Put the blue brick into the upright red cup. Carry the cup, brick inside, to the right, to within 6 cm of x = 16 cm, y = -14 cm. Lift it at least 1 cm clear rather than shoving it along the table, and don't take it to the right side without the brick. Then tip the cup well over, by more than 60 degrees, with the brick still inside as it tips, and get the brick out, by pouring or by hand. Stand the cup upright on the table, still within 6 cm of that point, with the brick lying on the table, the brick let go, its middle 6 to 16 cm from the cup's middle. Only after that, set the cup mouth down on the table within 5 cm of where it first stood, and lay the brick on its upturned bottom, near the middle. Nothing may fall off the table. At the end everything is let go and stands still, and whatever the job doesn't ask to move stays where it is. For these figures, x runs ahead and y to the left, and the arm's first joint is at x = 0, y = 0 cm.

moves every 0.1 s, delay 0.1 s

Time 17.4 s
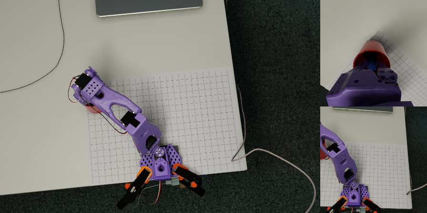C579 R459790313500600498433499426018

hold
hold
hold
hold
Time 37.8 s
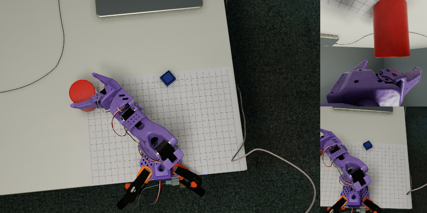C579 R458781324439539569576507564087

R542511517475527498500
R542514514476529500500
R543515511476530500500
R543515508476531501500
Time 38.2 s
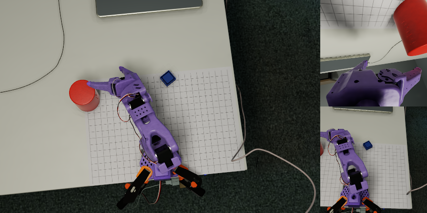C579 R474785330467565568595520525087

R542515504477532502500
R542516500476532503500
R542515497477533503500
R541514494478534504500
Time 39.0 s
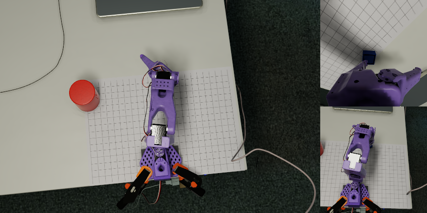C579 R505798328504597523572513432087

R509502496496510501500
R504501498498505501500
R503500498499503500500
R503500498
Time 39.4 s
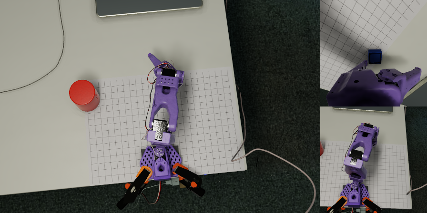C579 R508799327505598518565511425087

R503500498
R503500499
hold
hold
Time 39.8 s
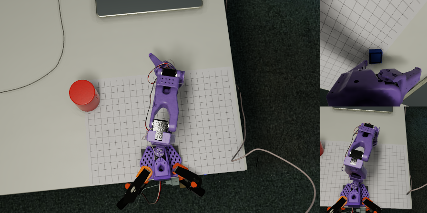C579 R508799327505598518564510424087

hold
hold
hold
R501508500499501500465
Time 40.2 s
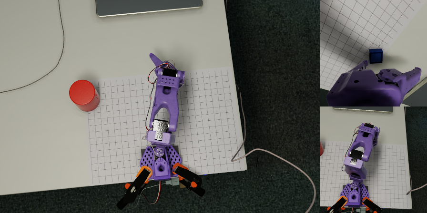C579 R509799327505598517564510424087

R501516500500501500465
R500517500500500500476
R499515499500500500493
R499508500
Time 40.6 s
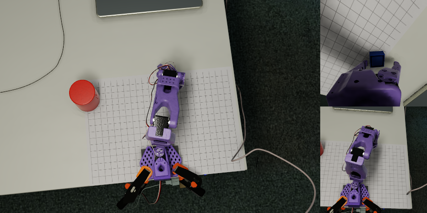C579 R509804327505598518563511423053

R499503500
hold
hold
hold
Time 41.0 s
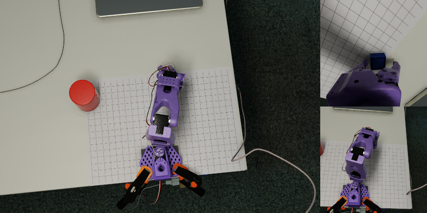C579 R509805327505598517562510423052

hold
hold
hold
hold
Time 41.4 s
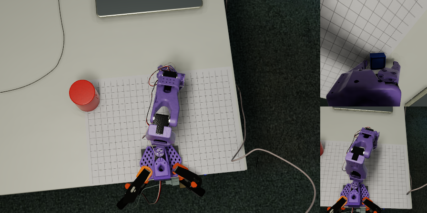C579 R509805327505598518562511423052

R500500500500500500460
R500500500500499500460
R500500500500499500461
R500500499499500500469
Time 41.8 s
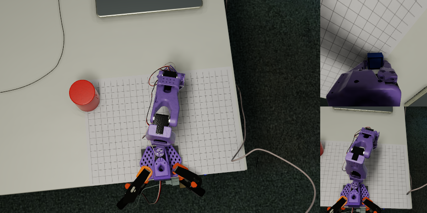C579 R509805328505598518562511423032

R500500499499500500469
R500500499500500500469
R496485502501495499490
R492469503501491499490
R477464509504478498490
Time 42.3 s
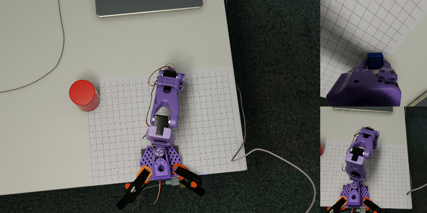C579 R508802326504599515564509423032

R465468511504466498490
R461472507503463498490
R460474504503464498490
R459475500503464498490
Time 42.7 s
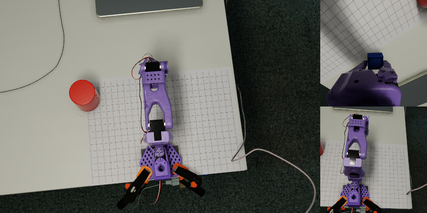C579 R494789330499598520592509461032

R458476498503463498490
R458479494504463498490
R458482490504463499490
R458486485504462499490
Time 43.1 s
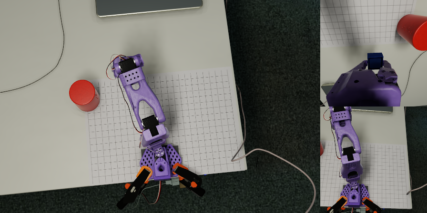C579 R477780328491597522599506514032

R458490482504462499490
R460494478504463499490
R462498476504463499490
R471503479501470497490
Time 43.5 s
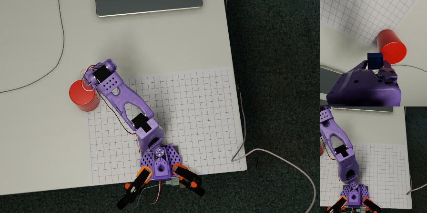C579 R459777320481596519576502564032

R480506483499479497490
R490507491498489497490
R497508496497496496490
R499504498
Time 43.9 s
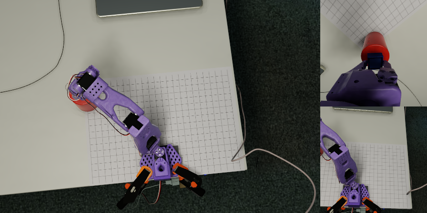C579 R452780315482597513559500581032

hold
hold
hold
hold
R501500500500500500514
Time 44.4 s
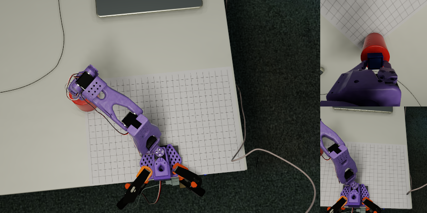C579 R452781315483598512558500581032

R502500502500501500514
R502494504503501503512
R503488504505502505500
R511478507509506510500
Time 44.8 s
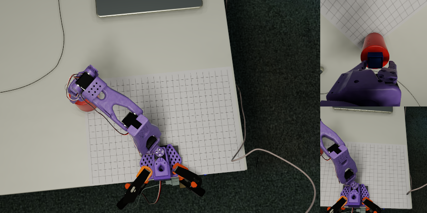C579 R452780314481597513558500582044

R519474512513510514500
R528480513513514513500
R534489511511517509500
R527493508508513506500
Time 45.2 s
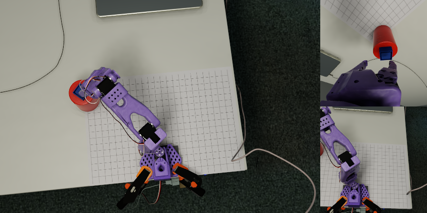C579 R461771318469590532569498572044

R518495505506509504500
R510497504503506502500
R504497503502503501500
R502498502
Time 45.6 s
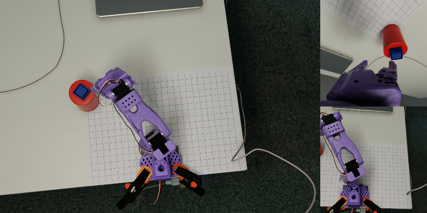C579 R467770319469587539576497565044

R502499502
R502498502
R502498502
R502499502
R501499501
hold
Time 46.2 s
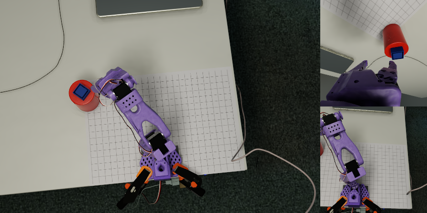C579 R467770320469586540576497565044

hold
hold
hold
hold
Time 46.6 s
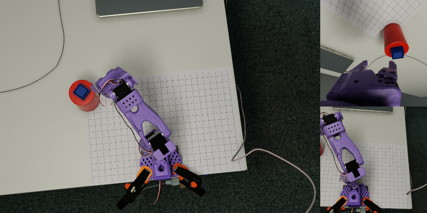C579 R467770320469586540576497564044

hold
hold
hold
hold
